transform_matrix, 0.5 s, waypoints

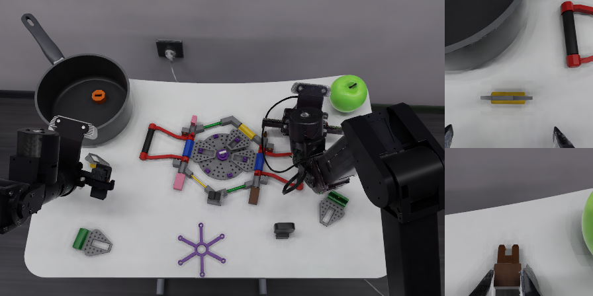R 501 -205 12, 86 -11 -50, -12 -99 1, 19. L 333 236 77, 55 -16 -82, -27 -96 0, 71. Camera 19 -13 841, 42 -2 -91, 0 -100 2
right matrix: 0.495 -0.121 0.860 0.501 -0.056 -0.993 -0.108 -0.205 0.867 0.005 -0.498 0.012; gripper: 0.019
left matrix: 0.789 -0.270 0.551 0.333 -0.219 -0.963 -0.157 0.236 0.573 0.003 -0.819 0.077; gripper: 0.071

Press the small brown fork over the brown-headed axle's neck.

right matrix: 0.499 -0.115 0.859 0.501 -0.050 -0.993 -0.104 -0.204 0.865 0.008 -0.501 0.035; gripper: 0.000
left matrix: 0.792 -0.263 0.551 0.333 -0.216 -0.965 -0.150 0.236 0.571 0.000 -0.821 0.077; gripper: 0.072
